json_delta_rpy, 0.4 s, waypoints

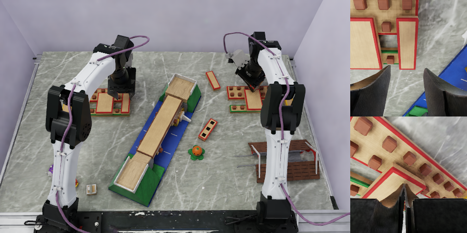R 508 -340 51, 21 0 -98, 66 -73 14, 0. L 451 161 82, 26 -2 -97, -1 -100 2, 46. Camera -189 9 974, 52 -4 -85, -2 -100 3

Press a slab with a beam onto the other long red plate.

{"right": {"position": {"x": -9.9, "y": 4.2, "z": -34.0}, "rotation": {"roll": 1.1, "pitch": 3.5, "yaw": 0.0}}, "left": {"position": {"x": 0.6, "y": -0.3, "z": -0.2}, "rotation": {"roll": -0.1, "pitch": -0.3, "yaw": 0.2}}}
